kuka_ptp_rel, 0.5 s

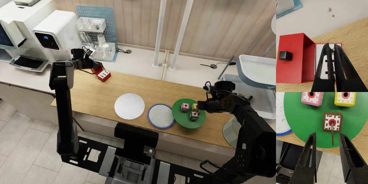R joints 7 104 -78 42 9 -5, 350 -263 239, 40 21 -89, 24 -96 -12, 26. L joints 18 140 -98 3 -32 25, 564 417 189, 76 -30 -58, -38 -92 -1, 3. Camera -95 -41 904, 56 15 -82, 26 -97 0

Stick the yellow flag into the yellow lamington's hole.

R: PTP_REL {A1 -2.13, A2 7.22, A3 -15.31, A4 5.58, A5 13.66, A6 25.81}
R: GRIP(26.3)
L: PTP_REL {A1 -10.66, A2 -7.91, A3 13.81, A4 -13.40, A5 -4.88, A6 -25.19}
L: GRIP(0.0)
